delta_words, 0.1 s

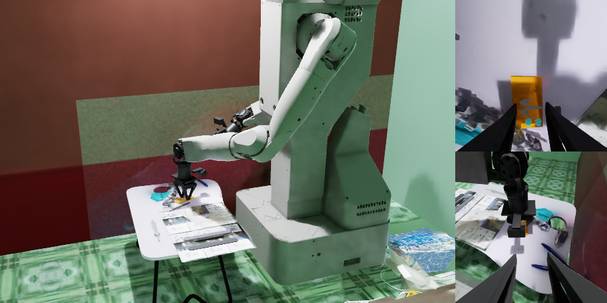R -62 746 2083, -66 50 -55, -64 0 77, 40. L -179 909 1939, 0 100 0, 65 0 -76, 37. Camera 926, 0 34 94, 100 0 0

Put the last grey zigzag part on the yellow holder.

R right 2 down 1 near 2 tipaway 0 open 1 L right 5 up 18 near 6 cw 2
